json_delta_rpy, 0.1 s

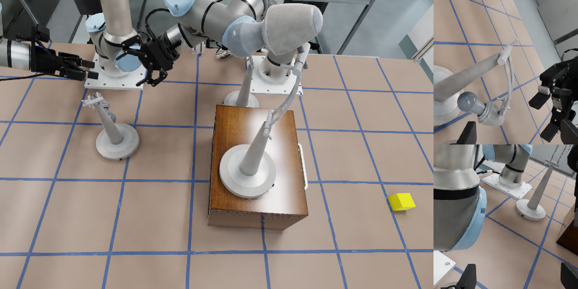R 260 -327 237, -27 84 -48, 85 44 30, 88. L 304 -211 276, 21 -85 -49, -37 -53 76, 87. Camera 869 26 825, -50 6 -87, 1 100 7

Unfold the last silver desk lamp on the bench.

{"right": {"position": {"x": 0.1, "y": -4.9, "z": -1.0}, "rotation": {"roll": 0.1, "pitch": 0.1, "yaw": -1.0}}, "left": {"position": {"x": 1.2, "y": -1.8, "z": -3.7}, "rotation": {"roll": 1.3, "pitch": -2.1, "yaw": 0.2}, "grip": 1.00}}
